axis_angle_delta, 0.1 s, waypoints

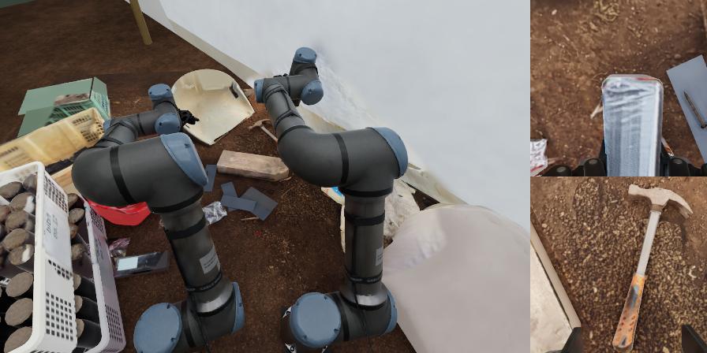R 771 -204 189, 13 16 -98, 76 -65 -1, 85. L 674 243 103, -1 0 -100, -51 -86 0, 41. Camera -106 -62 919, 62 -4 -79, -7 -100 0

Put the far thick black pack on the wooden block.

right position: -9.2 -4.4 3.4; rotation: 0.48 -0.35 0.80 18.0; gripper: 8.8
left position: 0.0 -4.2 4.5; rotation: 0.00 -0.01 1.00 18.1; gripper: 0.1
